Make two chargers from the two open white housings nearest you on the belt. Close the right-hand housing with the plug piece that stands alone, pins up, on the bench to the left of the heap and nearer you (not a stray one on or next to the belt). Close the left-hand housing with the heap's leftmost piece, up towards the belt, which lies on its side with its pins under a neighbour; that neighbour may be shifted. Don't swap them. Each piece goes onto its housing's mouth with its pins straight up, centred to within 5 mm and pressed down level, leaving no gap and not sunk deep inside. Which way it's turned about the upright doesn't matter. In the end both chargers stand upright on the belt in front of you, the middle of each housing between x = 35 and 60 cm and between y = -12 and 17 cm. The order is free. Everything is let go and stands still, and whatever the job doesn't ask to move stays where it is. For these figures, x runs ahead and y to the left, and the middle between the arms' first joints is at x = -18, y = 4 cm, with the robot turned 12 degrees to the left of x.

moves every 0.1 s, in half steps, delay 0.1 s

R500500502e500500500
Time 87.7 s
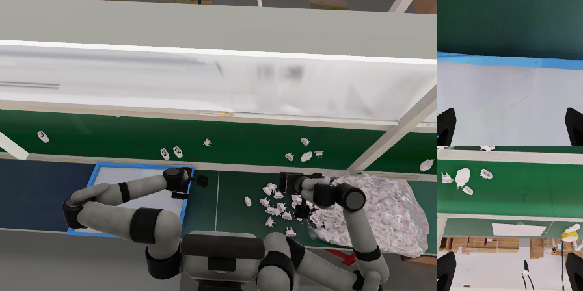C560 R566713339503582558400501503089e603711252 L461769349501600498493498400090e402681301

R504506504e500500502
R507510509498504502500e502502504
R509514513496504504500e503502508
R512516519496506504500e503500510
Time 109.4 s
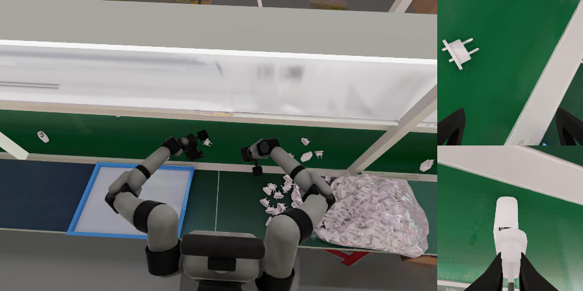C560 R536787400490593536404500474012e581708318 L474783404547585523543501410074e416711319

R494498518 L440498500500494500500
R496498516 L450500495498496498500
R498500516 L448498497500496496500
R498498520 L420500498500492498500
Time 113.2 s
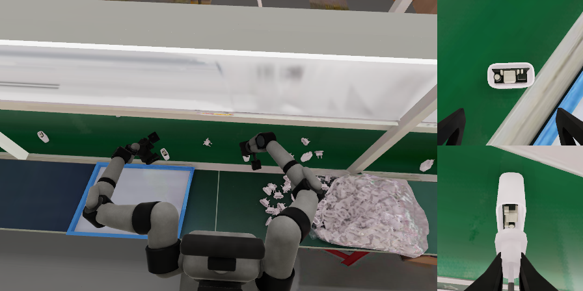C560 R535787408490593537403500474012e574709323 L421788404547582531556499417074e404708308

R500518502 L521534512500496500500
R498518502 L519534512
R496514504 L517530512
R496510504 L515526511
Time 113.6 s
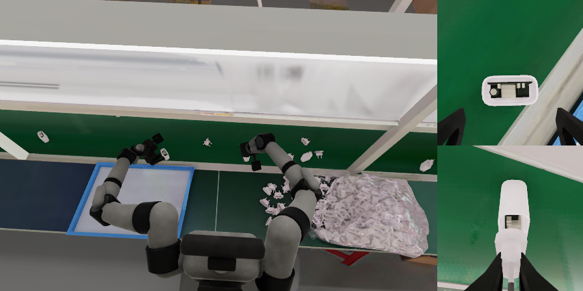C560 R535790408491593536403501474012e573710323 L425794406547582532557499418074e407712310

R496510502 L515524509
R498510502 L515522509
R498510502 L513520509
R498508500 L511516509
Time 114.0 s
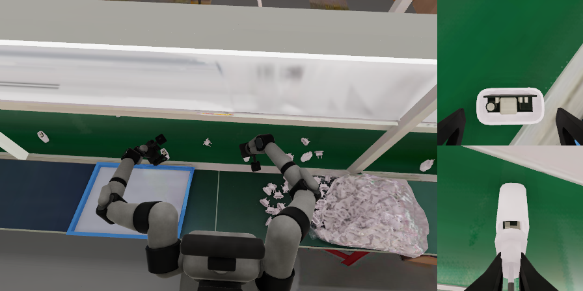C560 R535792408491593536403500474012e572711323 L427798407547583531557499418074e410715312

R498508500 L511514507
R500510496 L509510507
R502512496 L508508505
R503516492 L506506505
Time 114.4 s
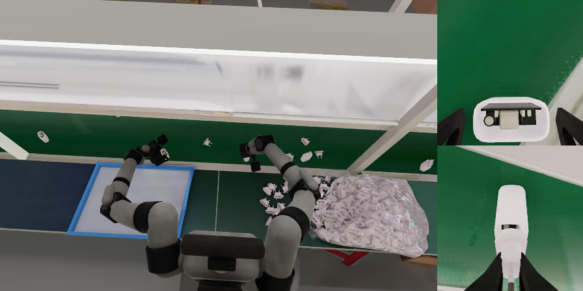C560 R534792408490593536403500474012e572711323 L428801408547583532557499418074e412717313

R503518490 L504506502
R504524484 L504504502
R504526482 L504502502
R504528480
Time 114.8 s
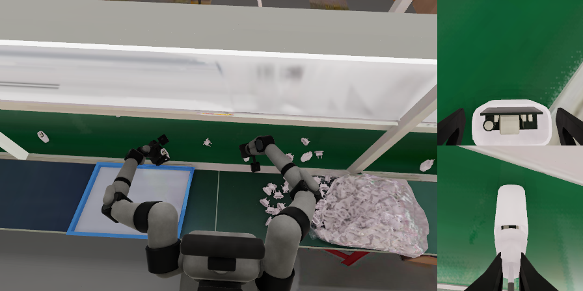C560 R534793408489592538403500474012e573712323 L429801409547582532557499418074e412718314

R506526482
R504522482
R504522484
R501516488
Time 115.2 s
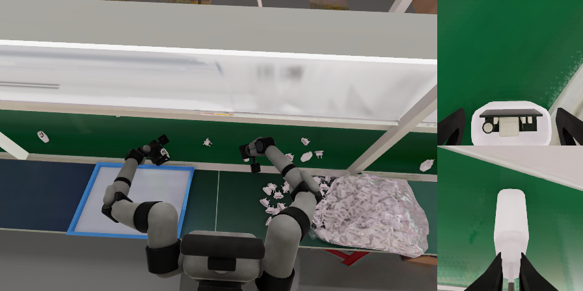C560 R535793408489592538403499474012e573712322 L429801409547582532557499418074e413718314

R501512492
R503510494
R505508494
R504504496
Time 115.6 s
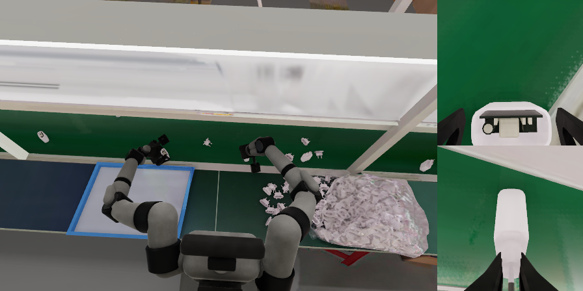C560 R535793408489592538403499474012e573712322 L429801409547582532557499418074e413718314

R502502498
R502498500
hold
hold
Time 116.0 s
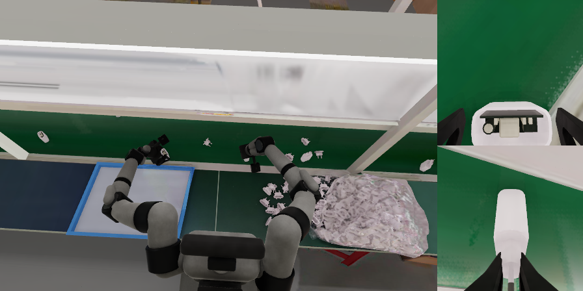C560 R535793408490592537403500474012e573712323 L429801409547582532557499418074e413718314

hold
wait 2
R502500500498502498540 L500500500500498500494
R502500500498502498540 L500500500500498500494
R500498502500500500534 L500500498500500498489
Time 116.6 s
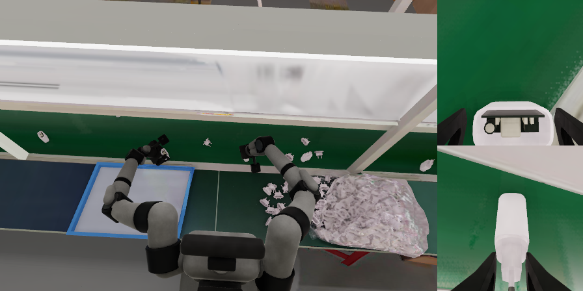C560 R535794407491593536403500474044e572712323 L429802409546582533558500418068e413718314

R498496504502500500514 L500500498500500500489
R498498504 L502498498500500500489
L502498500500500500489
L500500500500500500489
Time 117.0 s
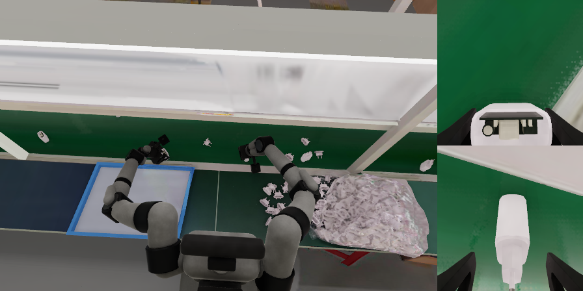C560 R535794407491593536403500474057e572712323 L429802409547582533557500418052e413718314

L498500500500500500489
L500500500500500500489
L500500500500500500494
L500500500500500500494
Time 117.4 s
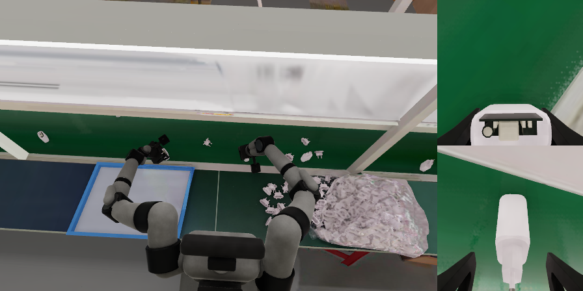C560 R535794407491593536403500475057e573712323 L430802409547582533557500418048e412718313

R501484494 L510484501500500500494
R503470488 L518468502500498500505
R508454483 L542464504500496500500
R523452474496502498500 L560468506500494500500
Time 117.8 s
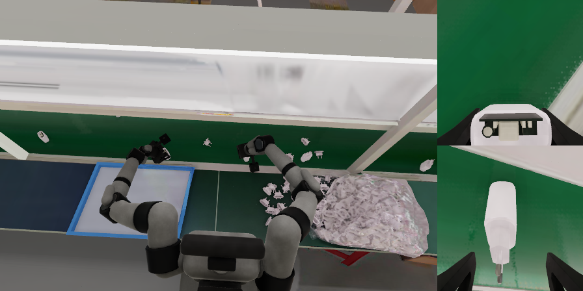C560 R533789407489592537403499475057e575710322 L432799409546582533559499419048e411717313

R519458472 L560476506500494500500
R521474470492510499500 L562488504500492500500
R522488462486518501500 L568496506502490500500
R524496462484518502500 L580498506502492498500
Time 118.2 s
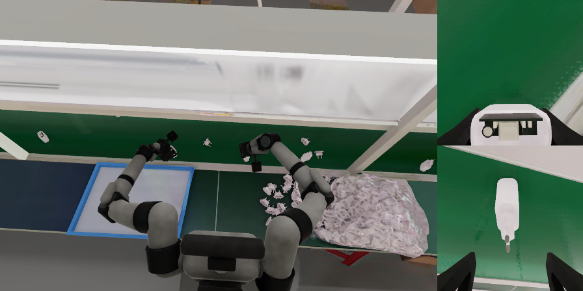C560 R535781402491593535402498480057e581706319 L442795410543583536564500424048e411716313

R523498466486518503500 L582498504500492498500
R521500468486520503500 L578500501498490498500
R519500470488520503500 L578500501500492498500
R521500472488520501500 L582498504500492498500
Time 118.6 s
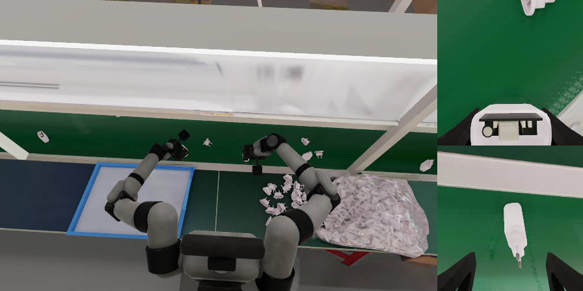C560 R539781395492596526400493495057e584704316 L456794411540583540570501429048e415719315

R521500470486520503500 L582502502498490498500
R519500472488520503500 L580502500498492498500
R519500472488520503500 L582502500500492496500
R519502468486520503500 L582500502500490498500
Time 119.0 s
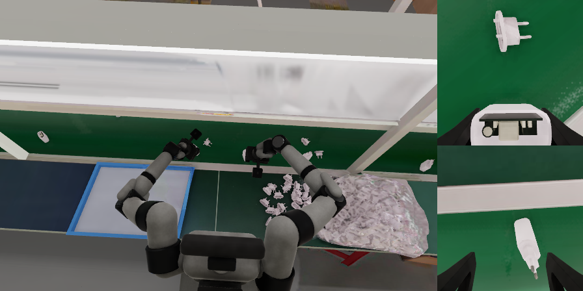C560 R542781390493598518401491510057e587702314 L470794412537583543575501434048e422724318

R519500472486520503500 L580502500498490498500
R519500472488520503500 L582498502500492496500
R519500470488522503500 L578500503500490498500
R521502468486520503500 L572504503498488498500
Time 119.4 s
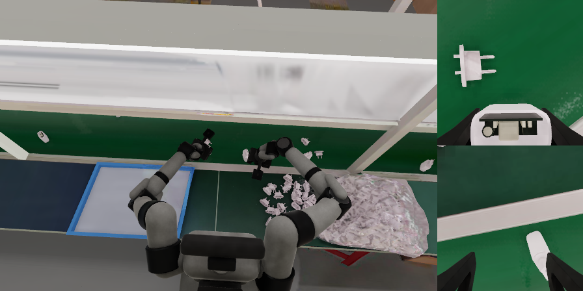C560 R544781384492599509404490525057e590700311 L486794413534582546579501439048e431729321

R521504468486520503500 L576502503498490498500
R521502468488522503500 L578500503500490498500
R519504468488520503500 L574500503500490498500
R521506466486520503500 L566522502498492498500
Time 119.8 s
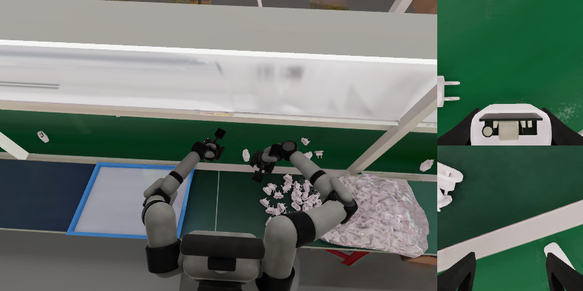C560 R548781377490600500410491542057e593697308 L502795413531582548584500446048e445734323

R522508464484522502500 L556542503500494500500e570524499
R520510464486520503500 L550546505e565524494
R524514458486522503500 L538526498
R525518450484524504500 L520502500
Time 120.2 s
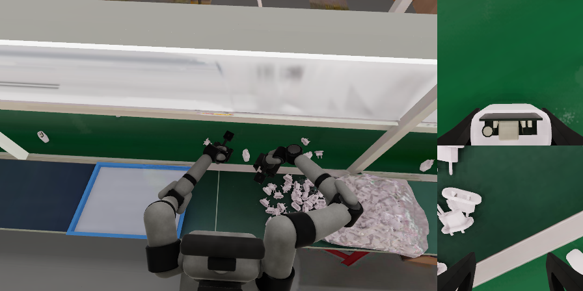C560 R551782371487599493417493556057e595695304 L510802414528582549586502449049e455737324

R522520458486518503500 L506500501
R517518465490514501500 L504500500
R511516471492512501500
R511518471492510503500 Le509512491
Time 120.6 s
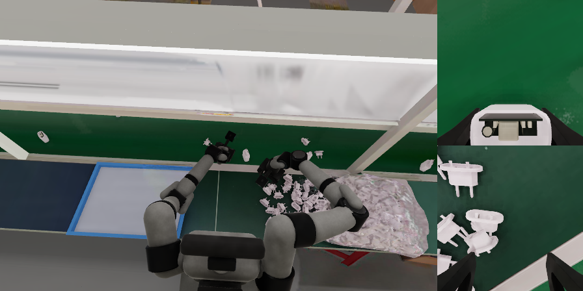C560 R554785365485598488423496564057e597694301 L511802414528582549586502448048e456738324

R512516477494508503500 Le511514491
R508512481496508502500 L502502496
R505512484496506502500 L504500496
R501510486496504504500
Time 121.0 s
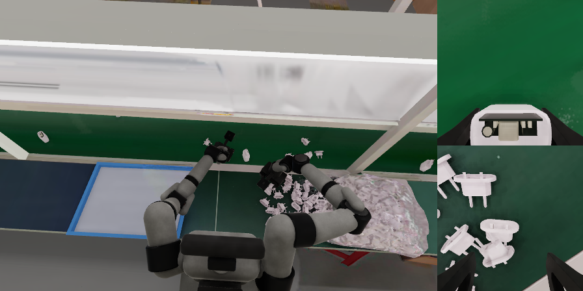C560 R557787362484598484427499568057e598694300 L510802414528582550586501449048e456739323

R501508486498504504500
R505508486498504502500
R507510487498506502500 Le511512491
R501508490498504504500 Le511514491
